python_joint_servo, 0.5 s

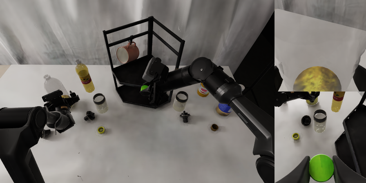R joints 27 98 -91 42 57 -66, 362 1 273, 24 70 -67, 96 -28 5, 31. L joints 3 117 -43 -30 -53 8, 451 429 85, 81 49 -32, 51 -86 0, 99. Camera 2 1 717, 62 5 -79, 5 -100 -3
right.servo_j([0.468, 1.718, -1.583, 0.735, 0.986, -1.147])
right.gripper.move(0.031)
left.servo_j([0.059, 2.049, -0.753, -0.527, -0.928, 0.140])
left.gripper.move(0.099)

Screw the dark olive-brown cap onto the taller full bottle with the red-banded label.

right.gripper.move(0.028)
left.servo_j([0.059, 2.048, -0.760, -0.539, -0.906, 0.157])
left.gripper.move(0.044)
